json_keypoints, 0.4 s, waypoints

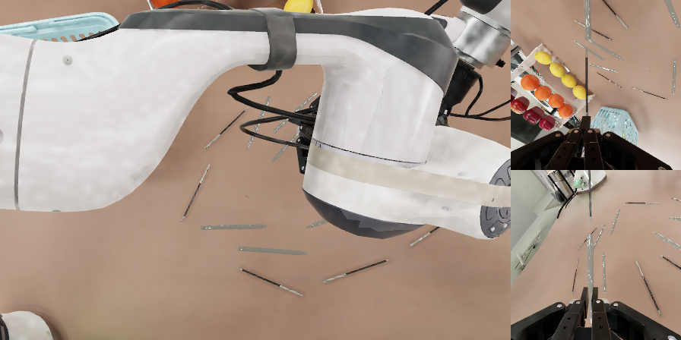R 359 -120 129, -59 49 -64, 81 38 -46, 8. L 344 36 252, 56 52 -64, -83 33 -45, 2. Camera 7 -2 851, 39 14 -91, 8 -99 -12
{"right": {"points": [430.4, -178.6, 206.2, 348.1, -125.2, 135.7, 370.5, -114.8, 123.0]}, "left": {"points": [276.5, -26.7, 329.8, 334.6, 39.3, 247.4, 352.9, 32.0, 257.4]}}

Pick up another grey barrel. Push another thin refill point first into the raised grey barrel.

{"right": {"points": [432.0, -165.5, 216.6, 353.0, -110.7, 144.0, 369.1, -103.1, 135.0]}, "left": {"points": [276.5, -26.8, 329.7, 335.0, 39.2, 247.6, 352.6, 32.1, 257.2]}}
